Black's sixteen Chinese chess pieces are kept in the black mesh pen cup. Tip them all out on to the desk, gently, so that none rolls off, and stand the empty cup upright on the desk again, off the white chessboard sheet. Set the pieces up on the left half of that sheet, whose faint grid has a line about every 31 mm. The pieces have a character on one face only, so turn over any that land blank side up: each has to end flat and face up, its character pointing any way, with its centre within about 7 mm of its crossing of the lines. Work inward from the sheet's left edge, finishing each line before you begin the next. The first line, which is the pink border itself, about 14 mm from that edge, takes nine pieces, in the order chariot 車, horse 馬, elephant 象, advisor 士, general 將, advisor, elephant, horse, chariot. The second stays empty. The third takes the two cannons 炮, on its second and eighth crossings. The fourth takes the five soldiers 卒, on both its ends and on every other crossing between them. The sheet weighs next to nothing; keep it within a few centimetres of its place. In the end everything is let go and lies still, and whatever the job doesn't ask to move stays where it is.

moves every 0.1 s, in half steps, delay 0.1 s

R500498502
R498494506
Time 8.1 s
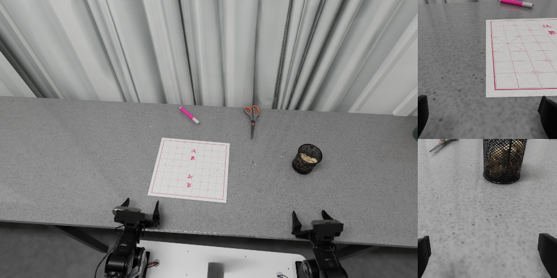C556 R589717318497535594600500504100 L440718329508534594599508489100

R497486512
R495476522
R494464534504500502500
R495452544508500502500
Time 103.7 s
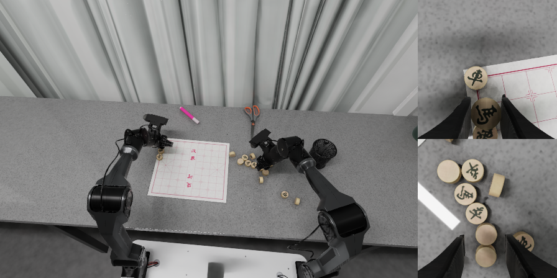C556 R553714367481596522575500566036 L451717395518585549595498469025

L500498504
L500498500
hold
hold
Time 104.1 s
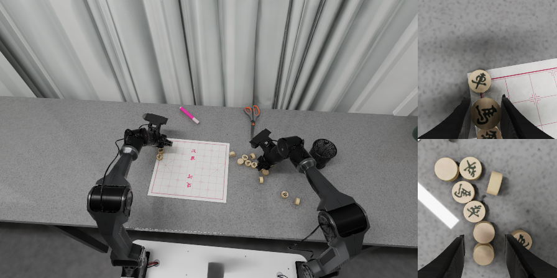C556 R554714367481596522575499566036 L451717396517585551595500469025

R500516502
R498532502
R498530502
R498536502 L500512500
R498536502 L500524502
R498532502 L500526502
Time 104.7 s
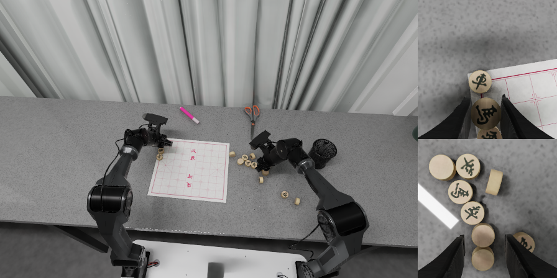C556 R554717367482596522575499566036 L450717396516584551595500469025

R498530500 L500530500
R496528500 L502528498
R496526498 L502526498
R496522498 L502520498
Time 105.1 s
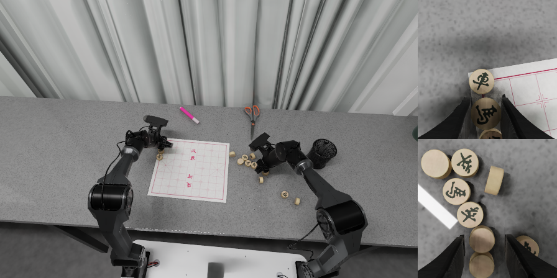C556 R554721367482596522575499566036 L450721396516584551595500469025

R496520498 L502520498
R496522498 L502520498
R496520498 L502518498
R496518498 L502514498
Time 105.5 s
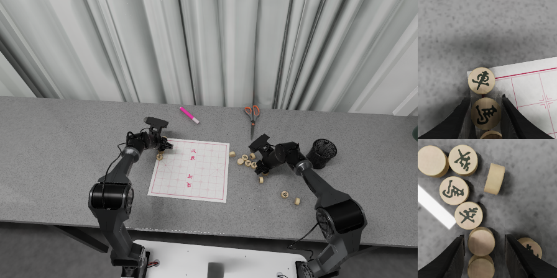C556 R555723367482596522575499566036 L450723396516584551595500469025

R496514498 L502514496
R496512498 L502512496
R496512496 L502510496
R496512496 L502508498
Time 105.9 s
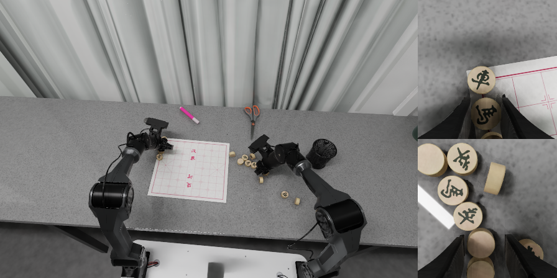C556 R555724367482596522575498566036 L450724396516584551595500469025

R496510496 L502506498
R494508498 L502506498
R496504498 L502506498
R496502498 L502506498
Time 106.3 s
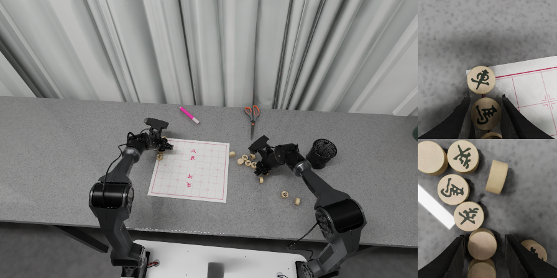C556 R555725367482596522575499566036 L450724396516584551595500469025

L502504496
hold
hold
hold
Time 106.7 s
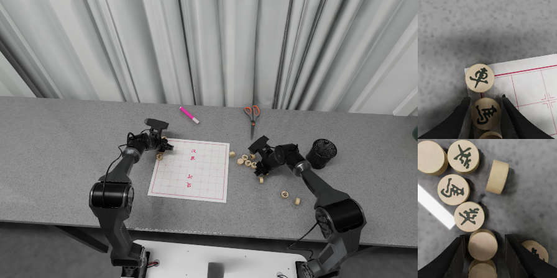C556 R554725367482596522575499566036 L451725396517585550595500469025

hold
R500500500500500500482 L500498500500500500514
R500500500500500500482 L500498500500500500513
R500500500500500500491 L500500500500500500507
